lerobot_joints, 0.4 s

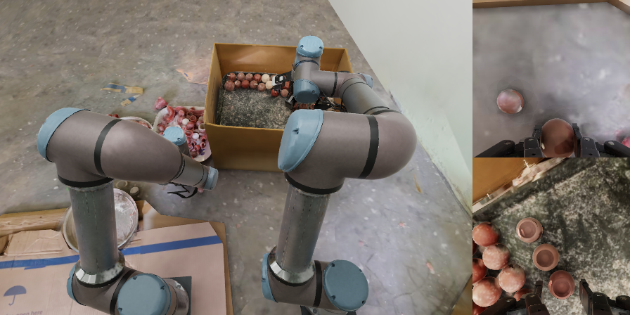R joints 78 -65 93 -127 -89 -62, 681 -251 263, 17 -1 -98, -76 63 -14, 45. L joints 69 -58 125 -156 -90 -5, 494 205 35, 0 0 -100, 26 97 0, 36. Camera -80 14 1112, 52 -2 -85, -6 -100 -2
{"right_j1.pos": 78.2, "right_j2.pos": -65.5, "right_j3.pos": 93.1, "right_j4.pos": -127.1, "right_j5.pos": -89.2, "right_j6.pos": -61.6, "right_grip.pos": 51, "left_j1.pos": 69.2, "left_j2.pos": -58.1, "left_j3.pos": 124.9, "left_j4.pos": -156.4, "left_j5.pos": -89.7, "left_j6.pos": -5.1, "left_grip.pos": 41}

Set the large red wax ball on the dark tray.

{"right_j1.pos": 75.5, "right_j2.pos": -66.4, "right_j3.pos": 74.1, "right_j4.pos": -92.2, "right_j5.pos": -80.0, "right_j6.pos": -63.6, "right_grip.pos": 69, "left_j1.pos": 68.4, "left_j2.pos": -77.1, "left_j3.pos": 134.9, "left_j4.pos": -165.1, "left_j5.pos": -94.2, "left_j6.pos": -1.0, "left_grip.pos": 0}
